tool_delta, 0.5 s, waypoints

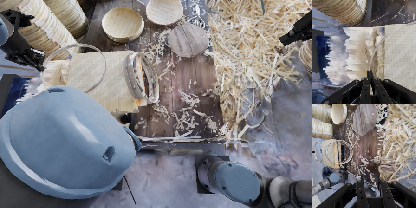R 446 404 382, -60 80 -6, 79 60 8, 31. L -467 481 330, -7 100 -5, 99 7 10, 4. Camera 821, -2 94 34, 100 2 0

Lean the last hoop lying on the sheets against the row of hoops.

R500500500500500500501 L500499488500501500496
